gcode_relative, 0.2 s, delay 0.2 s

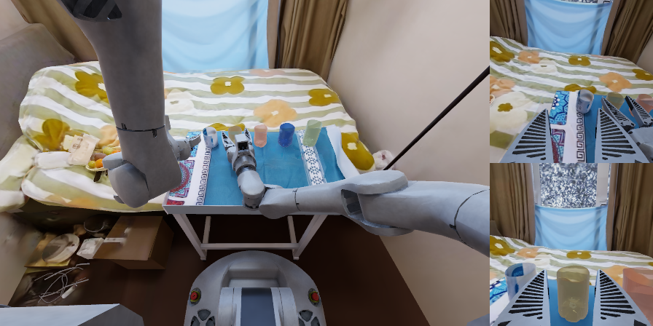R 684 79 76, 97 21 -12, 21 -98 0, 87. L 541 237 171, 84 1 -54, 7 -99 9, 86. Base. Head 0 51. Camera 47 25 631, 64 1 -76, 1 -100 -1

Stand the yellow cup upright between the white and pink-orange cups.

T1 G91 G1 X-5.7 Y-11.8 Z38.4 A0.1 B-0.5 C0.3 S87.5
T2 G91 G1 X0.0 Y0.0 Z0.0 A0.0 B0.0 C0.0 S87.5
